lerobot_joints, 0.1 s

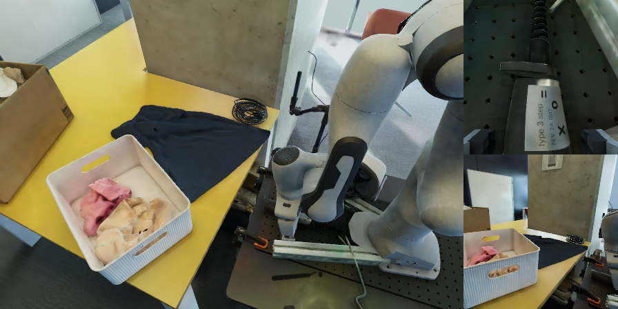R joints -4 12 7 -165 -5 161 -127, 276 19 27, -27 -2 -96, 1 100 -2, 69. Camera 312 503 841, 24 -60 -76, -93 -37 0
{"j1.pos": -4.3, "j2.pos": 12.3, "j3.pos": 6.7, "j4.pos": -165.0, "j5.pos": -4.9, "j6.pos": 161.4, "j7.pos": -127.1, "grip.pos": 88}

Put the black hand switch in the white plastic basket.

{"j1.pos": -4.0, "j2.pos": 12.9, "j3.pos": 6.5, "j4.pos": -164.4, "j5.pos": -5.1, "j6.pos": 161.2, "j7.pos": -126.4, "grip.pos": 89}
